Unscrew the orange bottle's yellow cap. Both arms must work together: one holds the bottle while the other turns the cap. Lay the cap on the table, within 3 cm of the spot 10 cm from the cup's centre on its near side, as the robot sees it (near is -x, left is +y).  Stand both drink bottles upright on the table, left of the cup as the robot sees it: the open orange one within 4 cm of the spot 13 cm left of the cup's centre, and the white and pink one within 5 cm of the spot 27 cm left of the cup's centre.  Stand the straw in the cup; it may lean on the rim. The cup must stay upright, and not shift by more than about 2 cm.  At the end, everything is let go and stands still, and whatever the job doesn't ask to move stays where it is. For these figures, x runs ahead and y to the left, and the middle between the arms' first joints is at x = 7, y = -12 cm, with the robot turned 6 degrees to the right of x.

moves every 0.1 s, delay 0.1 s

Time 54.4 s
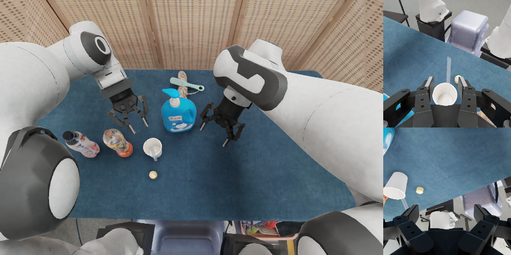C568 R521670310460576449579500439085e557559242 L459664318539566436415500448039e441561259

done
